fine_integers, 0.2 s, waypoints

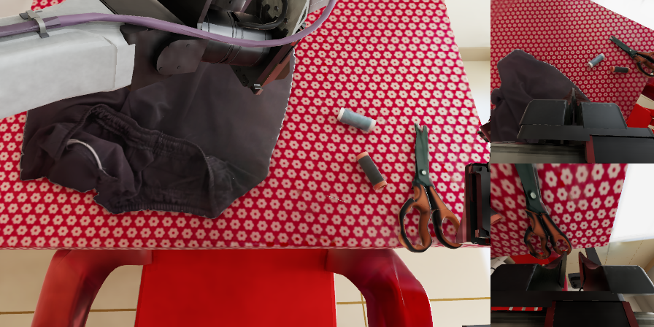R 156 -326 28, 21 -6 -98, -14 -99 3, 26. L 378 -66 117, 36 -72 -59, -90 -44 0, 0. Camera 44 7 552, 40 -3 -92, -4 -100 2
15594,-32589,2767,30747,-2046,3291,2552,37834,-6580,11737,20749,-12865,10540,0

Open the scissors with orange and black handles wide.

16472,-32141,1464,30837,-2200,4045,2592,37834,-6579,11737,20835,-12773,10462,0
